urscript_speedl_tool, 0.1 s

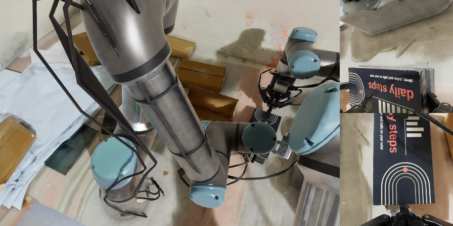R 399 661 627, -6 99 -11, -85 1 53, 1. L 310 660 472, 34 78 52, -41 62 -67, 88. Camera 702, 0 73 68, 100 0 0

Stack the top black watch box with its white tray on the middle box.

speedl(in_tool([-0.018, -0.004, -0.020, 0.00, 0.00, 0.00]), a=5) # right
rq_move(255) # right
speedl(in_tool([0.002, 0.009, -0.032, 0.00, 0.00, 0.00]), a=5) # left
rq_move(1) # left
